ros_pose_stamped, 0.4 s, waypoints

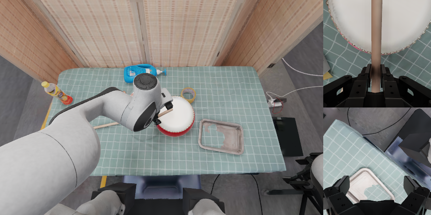R 223 -482 307, -1 4 -100, -70 72 4, 85. L 427 44 189, 0 -1 -100, -84 -54 1, 15. Camera 197 -22 876, 39 4 -92, 7 -100 -1
right_pose: {position: {x: 0.2231, y: -0.4824, z: 0.3071}, orientation: {x: -0.376, y: 0.926, z: 0.023, w: 0.001}}
right_gripper: {position: 0.0849}
left_pose: {position: {x: 0.4272, y: 0.0445, z: 0.1894}, orientation: {x: 0.878, y: -0.478, z: 0.000, w: 0.003}}
left_gripper: {position: 0.0146}

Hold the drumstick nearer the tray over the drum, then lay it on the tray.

right_pose: {position: {x: 0.1910, y: -0.5081, z: 0.3075}, orientation: {x: -0.316, y: 0.948, z: 0.024, w: 0.004}}
left_pose: {position: {x: 0.4452, y: -0.0153, z: 0.1871}, orientation: {x: 0.861, y: -0.508, z: -0.001, w: 0.001}}
left_gripper: {position: 0.0003}
